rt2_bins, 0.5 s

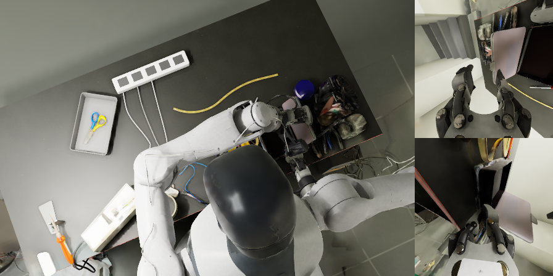R 194 -278 22, 89 -4 -46, 46 -1 89, 0. L 275 -320 195, -14 -73 -67, 11 66 -74, 45. Camera 48 104 1800, 18 -7 -98, -39 -92 0

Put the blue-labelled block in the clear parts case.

0 116 94 162 121 119 155 255 155 203 92 187 136 142 173
